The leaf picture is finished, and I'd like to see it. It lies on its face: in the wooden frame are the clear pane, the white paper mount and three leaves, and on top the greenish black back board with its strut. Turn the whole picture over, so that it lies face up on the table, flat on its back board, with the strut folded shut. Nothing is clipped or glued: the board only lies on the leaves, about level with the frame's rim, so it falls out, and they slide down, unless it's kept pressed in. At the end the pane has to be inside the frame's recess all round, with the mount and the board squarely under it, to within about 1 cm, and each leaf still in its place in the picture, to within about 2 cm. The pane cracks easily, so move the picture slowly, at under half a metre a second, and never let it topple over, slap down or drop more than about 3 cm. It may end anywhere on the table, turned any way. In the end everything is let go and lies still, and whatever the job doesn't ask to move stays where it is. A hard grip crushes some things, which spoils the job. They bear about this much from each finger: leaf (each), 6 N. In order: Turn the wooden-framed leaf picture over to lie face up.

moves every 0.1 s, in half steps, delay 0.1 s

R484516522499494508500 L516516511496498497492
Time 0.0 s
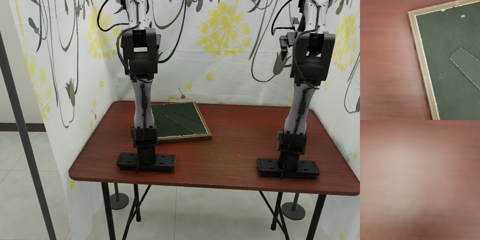C529 R606598533503588547600499494094 L465597543504588547600500493094

R467530541495488517500 L535532522492496497491
R456542558494484523500 L548546530489494494495
R444546568495482528493 L549550536489490494491
R440544567497482530493 L547548536490486496492
R439538565499484532500 L545544534492486497500
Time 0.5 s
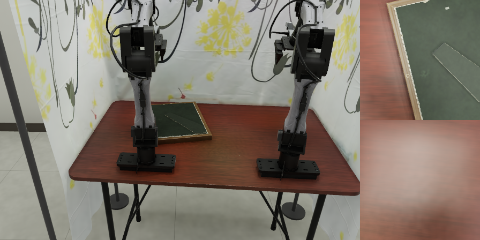C529 R601606540492591541600509501090 L474605546507591540600496492080

R435538562499484532500 L548544530494486497492
R429542559496484534500 L548546528494484499492
R428542555496486534500 L550546527494486499495
R427544551494486536493 L553546523494486501491
R425546548492486535493 L552548519494484501492
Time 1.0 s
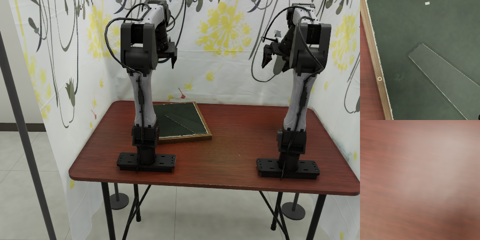C529 R592614549474590535597524509088 L484613550507594534600494496070

R424544544492486535500 L550548514496484501500
R420546539492486535500 L551550511495484503492
R417548533490486537500 L553550509495484503492
R422544530490486535500 L551548509495486503495
R418546527488486537492 L550550504497486504492
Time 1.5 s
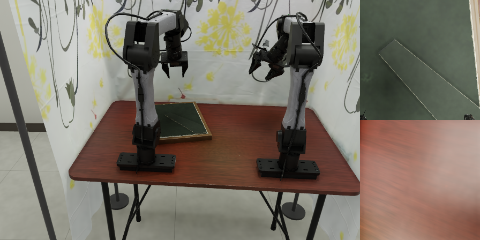C529 R580625557456586527590541516082 L496623551505596528600494501055

R417548523486488536492 L551552498497486506492
R420546517486488536500 L549550496497486506500
R417548513484488536500 L550552492499486506492
R416548508482488537500 L549554488499484508492
R420544505482488536500 L545550487499486508500
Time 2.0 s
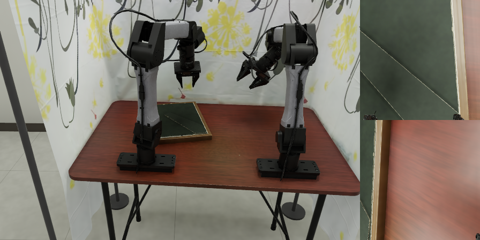C529 R566636562439578515579559519075 L509634549503597524600496505042

R419546499480490535493 L547552484501486508492
R418548494478490537493 L544556479503486509492
R422544493480490535500 L540552478502486511500
R421546489478490537500 L538552478502486511493
R420548483476490537500 L536554478505486509493
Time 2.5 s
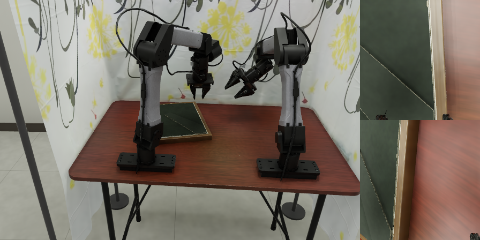C529 R553647562426567502567573517068 L520644543498597523600500509031

R428542482476492535500 L530550477503486509500
R429546478474492534493 L526554476503488509495
R431548476474492534493 L523554482505488509495
R443538478477494529500 L513546484505490509500
R453540480482496523500 L506544491505492509500
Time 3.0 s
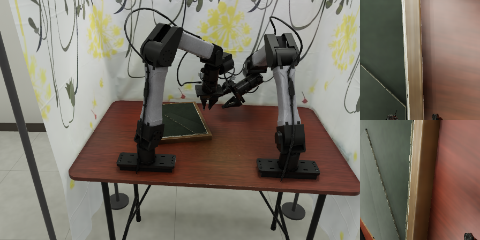C529 R541658560417555491554584512062 L528654538495597523599502513022

R464536484485498520500 L500540498505492507500
R470536487487498518500 L498540500505494507500
R475528490488498514500 L496532497503496509500
R480526488488500512500 L494528499503498507500
R482522487490500511500 L492524499503498507500
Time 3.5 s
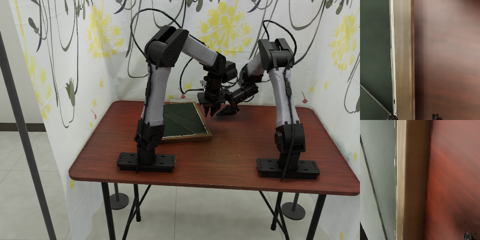C529 R537665559414549487548587509062 L529661537494597523599503516022

R484522487490500511500 L490524498503498509500
R484524487488500508500 L490522498501498508500
R484522485488500508500 L490522498501498508500
R484522485488498508500 L488524498501500508500
R487526484489498506500 L488524498501500508500
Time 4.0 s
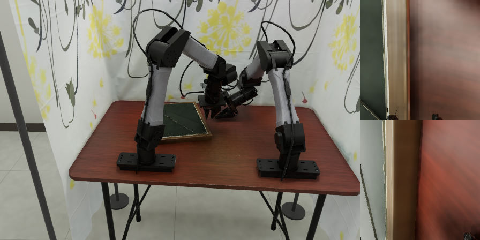C529 R536668559413547488546588509062 L530664537494597524599502516022

R487528484487498504500 L488520498501500508500
R489528482488498502500 L488514498501500508500
R491528482488498500500 L488512498501500508500
R493528481488498500500 L487510496500500510500
R493528481488498500500 L485510495500500510500
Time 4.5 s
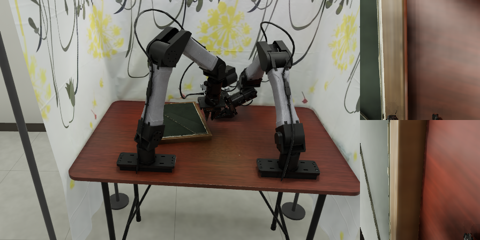C529 R535668559411545488544589509062 L530665537495597524599501516022

R493528481488498500500 L485510495500500510500
R495528481488498498500 L487508494499500508500
R495528481488498496500 L491506494499500506500
R497528481489498494500 L494502497
R499528484491498494500 L496500497
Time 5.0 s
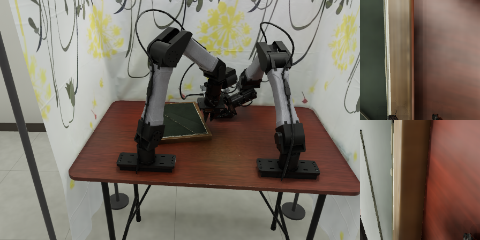C529 R534668559410543488542590509062 L529666537492597525599504516022

R500526486491498492500
R502526488493500491500 L496500497
R502524488493500491500 L496500497
R504526488493500491500 L496500497
R504526488493498491500
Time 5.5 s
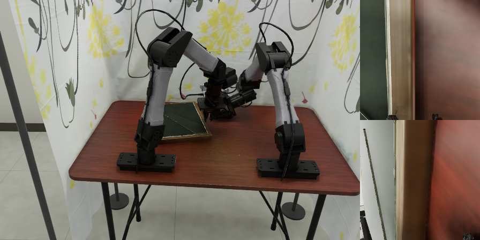C529 R533668559409540487540592507061 L529666537492596525599504516022

R504526488494498489500
R504524488496498489500
R504526488496498489500
R504526488496498489500
R504524488496498489500
R504524488496498489500
R504508488495498491500 L496506497498500502512
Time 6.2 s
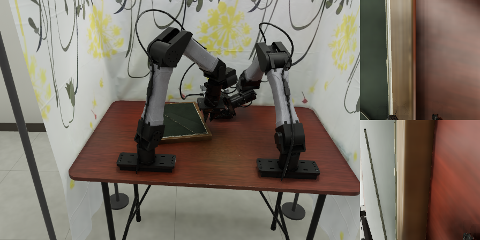C529 R533668559409540487539592507061 L529666537491596525599505516022

R502494488495498493500 L497510495497500504512
R502490488495498493500 L498512498497500504506
R500490488494498497500 L497518495495500505500
R498490488494498501500 L497522495495500507500
R498490488493498503500 L496516497495500505500
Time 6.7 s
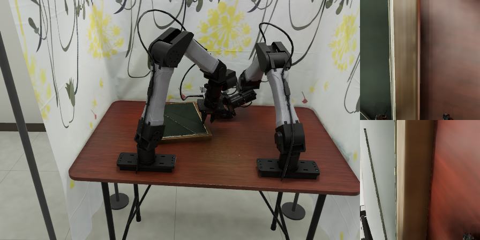C529 R533668559409540487539592507061 L528668536489597523598507516033

R498492489493498505500 L496516497
R498492489493498507500 L497516495495500505500
R498492489492500509500 L495522495495500505500
R497492491492500511500 L495526493493500507500
R497492491494500513500 L493530491490500509500
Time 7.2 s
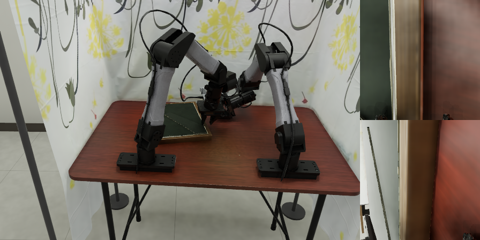C529 R533668558408538486537593506061 L528670536488597523598509516033

R499492494494500513500 L493530491490500509500
R501492496496500510500 L493530491491500507495
R503492496499500506500 L493530491491500507495
R502492498 L493528491491498505500
R504492499 L497528491491498503500
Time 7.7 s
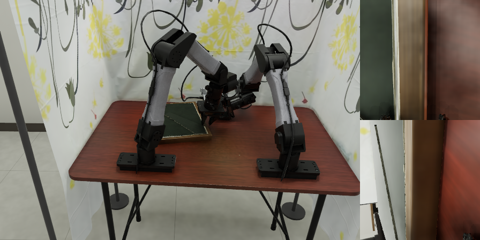C529 R532667557407532485532595503061 L527670536485596523598511516028

R504492499 L497528491491500503500
R504494499 L497528491491500503500
R502494498 L497528491491500503493
R502494498 L497528491491500503493
R502494500 L499528492492500501500
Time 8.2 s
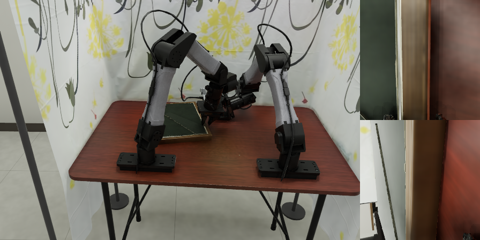C529 R532667557406532485532595504061 L526670536484596523598512516024

R502494500 L503530492492500501500
R502494500 L503530492492500501500
R502494500 L503528492492500501500
R500494500 L503530492492500501494
R500494500 L503530492492498501494
R500494502 L505528493492498499500
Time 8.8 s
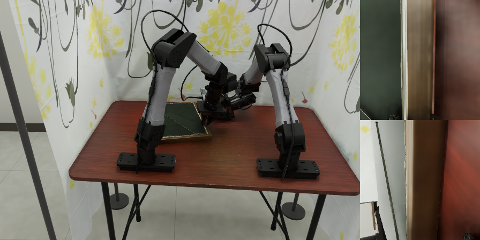C529 R532667556406532484532595503061 L526670536484596523598513516019

R500494502 L503530492492498499500
R499494504 L503530492492498499500
R499494504 L503530492492498499500
R499494504 L503530492492500499493
R499494504 L503530492492500499493
R499496504 L502530490492498501500
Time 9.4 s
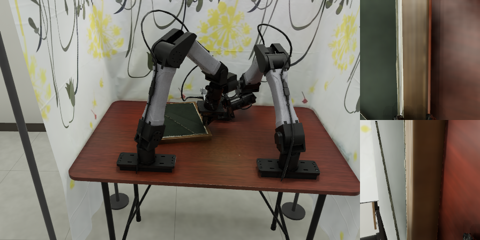C529 R532667556406532484532595503061 L527670536484596523598512516015

R499496504 L502530490490500500500
R499496504 L502530490490498500500
R499496504 L501530492490498500490
R499496504 L502530490490500500490
R499496504 L502530490490500500490
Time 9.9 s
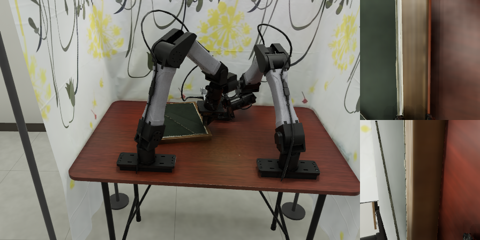C529 R532667556406532484532595503061 L527670536484596523598512516014

R500496502 L502530490490500500490
R500496502 L502530490490500500490
R500496502 L502530490490500500490
R500496502 L504530490490500500490
R500496502 L504530490490500500490
R500496502 L504530490490500500490
R500496502 L502530490490500500490
R500496502 L502530490490500500490
R500496502 L502530490490500500490
R500496502 L504530490490500500490
R500496502 L504530488490500500490
R500496502 L504530490490500500490
R500496502 L502530490490500500490
R500496502 L502530490490500500490
R500496502 L502530490490500500490
R500496502 L502530490490500500490
R500496502 L502530490490500500490
L504530490490500500490
R500496502 L504530490492500501490
L504530490490500500490
L502530490490500500490
L502530490490498500490
L502530490490500500490
R494498501 L501512494496500497490
R490498500 L500494500501500496490
R486498500 L498484500502500490490
R484500499500500502500 L496476499503500484490
R480502497 L494464497504500476490
R477504492 L498454502505500470490
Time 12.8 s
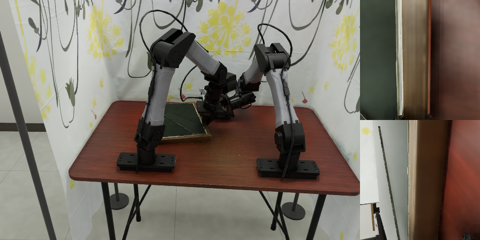C529 R531667557406532485531595504061 L525670535485596523598512515014

R477504490 L506448511505500468490
R478506488495500503500 L515448517508500467490
R466506486495500503500 L521458518509502473490
R452508484493502503500 L522466514508504477490
R438504482 L524472516505502481490
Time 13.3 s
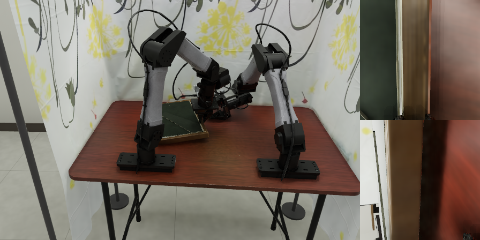C529 R527667557406532484531595504061 L522666534492597523598504517014

R434502485 L524472516505502481490
R434502493 L524472516507502481490
R440502498 L523472518507502481490
R441504498 L522474516507502483490
R440506496 L520482513506504487490
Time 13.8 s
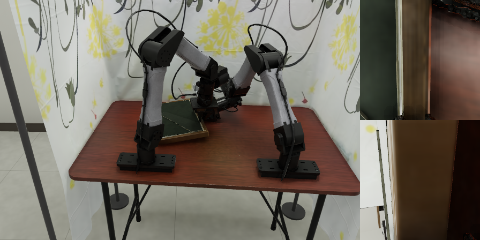C529 R516667553406530482530595502061 L522665534494597523598502517014

R458506499 L519488509506504491490
R477508502502506498500 L517494509505504493490
R499508508502506498495 L515494509505504495490
R511510506500506498495 L514496511505502495490
R513512504500506500488 L513494508505502497514
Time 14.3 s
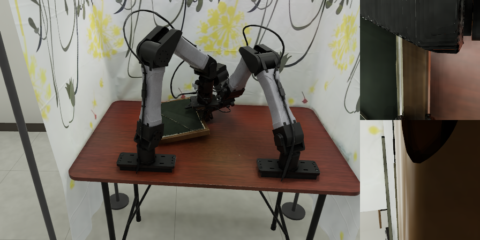C529 R508666552406529482529596502058 L523663535498597524599498517014

R513516504500506500491 L511494508505500497511
R512516502500504502486 L503478507502500498510
R510514504499504506490 L486468498
R508510503501504508486 L462452486495498507500
R508510501498502510491 L440444472494498509500
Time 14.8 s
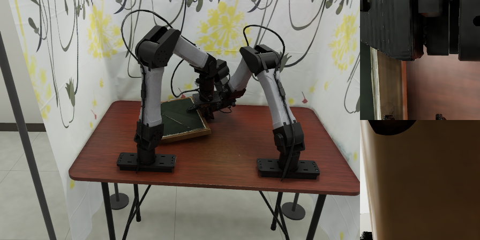C529 R509667553406529483529596502038 L527659538506596529598490514025

R506508499498502510495 L421452463489496514500
R504506499498500512491 L410458457487496518500
R505508495496500513491 L403468449482496521500
R505510495494498511494 L407474448480498521500
R507520495491502507486 L401474451480498521495
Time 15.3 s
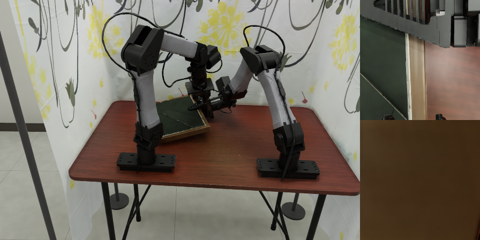C529 R509664554404524484524597504025 L520645537509594534598485514025

R507522495493502505486 L396474452478498521495
R509528495491502503489 L404480458479498519500
R509538495494504497481 L401484463479498519500
R509540495494504497482 L400486469477498516500
R509540495494506497482 L397488475477498516500
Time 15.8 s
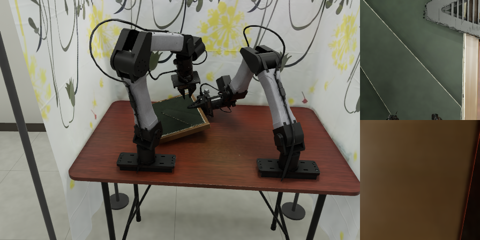C529 R509662553404519482519598504020 L505638535506594533598488517021

R509540495494506497490 L397490475477500514495
R509538497494504497490 L397494471477502514495
R504536499495504495490 L398496469476502512500
R502532498495504493490 L426498467478504511500
R503528496495504493490 L431498462478504509500
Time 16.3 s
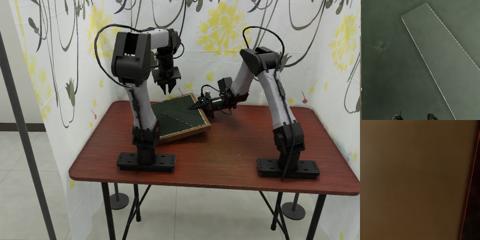C529 R510663553403517482517599503019 L486635537500595531597493522016

R501526496495504493490 L426496457479504507500
R501526496495504493490 L408494454479500505500
R500524498495504493490 L432496456479502505500
R502524498495504493490 L441496450479504503494
R502524498495504491490 L438496443478504500494
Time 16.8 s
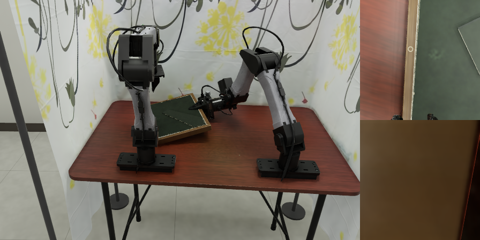C529 R510663553403516482516599503019 L471633536497595530597496524016

R500524498495504491490 L421494438480500501500
R500524498495504493490 L446496444480502499500
R500522498497504493490 L456496438480506497500
R502522498497504493490 L455494432481504495500
R502524498495504491490 L440492421483500495500
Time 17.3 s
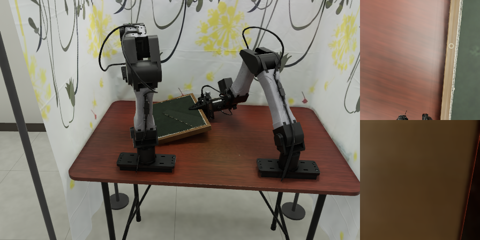C529 R510663553403516482516599503019 L458631532495596529597498524011

R500524498495504491490 L462494435483502495500
R500522498495504491490 L473496431483506493500
R500522498497504493490 L472496424483504491500
R502522500497504493490 L463492415485500491500
R500522498497504491490 L480494428487502492500
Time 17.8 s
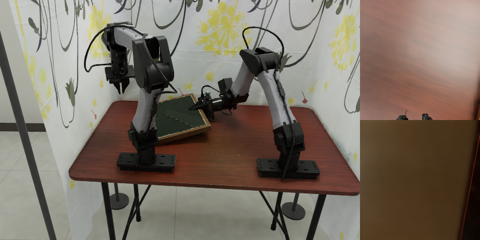C529 R510663553403516482516599503019 L444628523491596528596501528011

R500522498495504491490 L496496437488506490495
R500522498495504491490 L504498442488506488495
R502522500497504493490 L504500442488504486500
R502522500497504493490 L507498446488504486500
R502522500497504493490 L514500454490504484500
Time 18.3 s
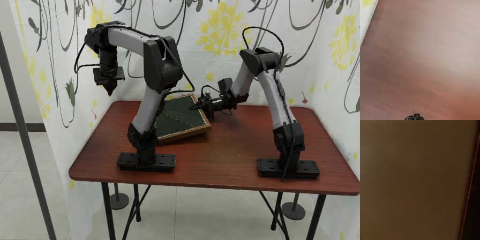C529 R510663553403516482516599503019 L436626514487595528595504529003

R500522500497504493490 L519500461490502484500
R500522500497504493490 L520502465490502484500
R500522498497504493490 L522502467490500484500
R502522498495504491490 L520502467491500482500
R502522500495504491490 L520502467493498483500
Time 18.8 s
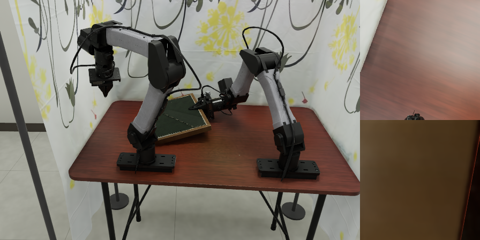C529 R510663553403516482516599503019 L433625509486595528596505528003

R502522500497504493490 L523502471493498483500
R502520500497504493490 L528504476491500482500
R502520500497504493490 L532504481491500482500
R500522500497504493490 L531506483491498480500
R500520500497504493490 L529506483491498480500
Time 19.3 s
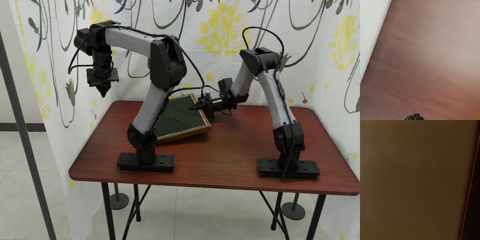C529 R510663553403516482516599503019 L431625507486595528596506528003

R500520500497504493490 L529506483493498481500
R502522500497504491490 L527508484493498483500
R502522500495504491490 L525510486492498485500
R502520500497504493490 L518510489492498487500
R500520500497504493490 L512506492495498491500
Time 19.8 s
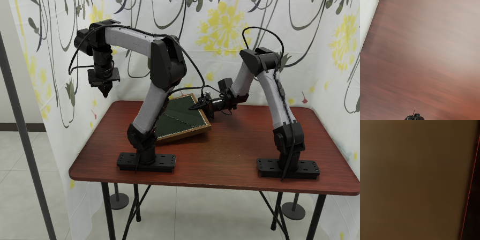C529 R510663553403516482516599503019 L434624506490596527596502528003

R500520500497504493490 L507504497497498495500
R500520500497504493490
R502522500497504493490
R502522500497504491490
R502522500497504491490
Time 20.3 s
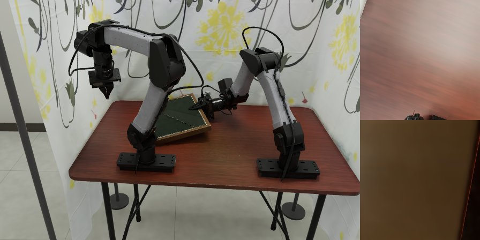C529 R510663553403516482516599503019 L435625505494597525596499528003

R509496485505504495490
R515470470512502498490
R515464468514502498490
R511438471524500504490
R506412477535498508490
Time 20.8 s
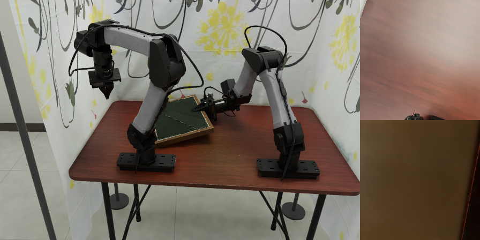C529 R513663549403517483517598503020 L435625505494597525596499529003

R505408483537498510490
R503388484552496519490
R503368482566492527490
R503354480582490534490
R500342486595488540490
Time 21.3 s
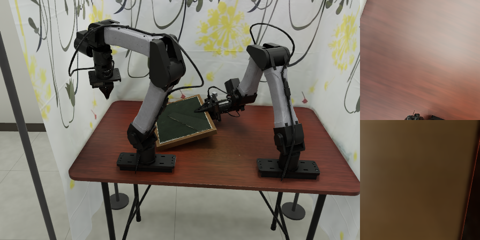C529 R516660542403520487520598506020 L435625505494597525596499529003

R494356497585488536490
R492356497587488537490
R495354495593488538490
R497348491601490539490
R494356499591492535490
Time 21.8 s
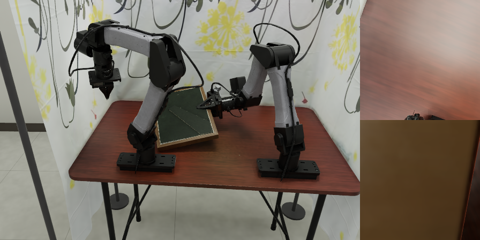C529 R517653538402514490511595528019 L435625505494597525596499529003

R494354497596492534490
R496352497600494531490
R499348492605496530490
R499348494611498529490
R499352494611498525490
